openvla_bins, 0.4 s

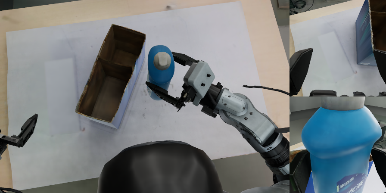R 32 -57 554, -85 -48 21, 52 -83 21, 71. L -270 35 542, 24 -64 73, 96 25 -9, 82. Camera 798, 0 -22 -97

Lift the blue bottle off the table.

128 128 128 128 128 128 95 128 128 128 128 128 128 255
